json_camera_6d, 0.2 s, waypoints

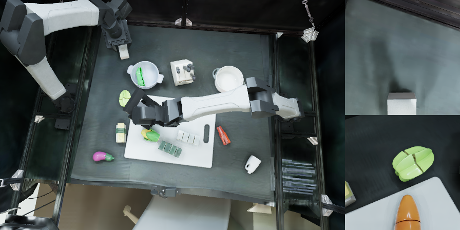R -108 0 814, -58 -17 80, 50 -85 18, 55. L -225 -297 878, -5 -5 100, 97 -23 4, 55. Camera 827, 1 -21 -98
{"right": {"position": [-0.108, 0.000, 0.814], "rotation": [-0.648, -0.502, -0.573, 0.496, -0.849, 0.182], "gripper": 0.055}, "left": {"position": [-0.225, -0.297, 0.878], "rotation": [-0.226, -0.972, -0.065, 0.973, -0.228, 0.039], "gripper": 0.055}}

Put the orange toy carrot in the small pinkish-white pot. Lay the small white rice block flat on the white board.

{"right": {"position": [-0.119, -0.007, 0.820], "rotation": [-0.643, -0.509, -0.572, 0.501, -0.844, 0.189], "gripper": 0.056}, "left": {"position": [-0.226, -0.297, 0.885], "rotation": [-0.224, -0.974, -0.045, 0.972, -0.226, 0.056], "gripper": 0.055}}
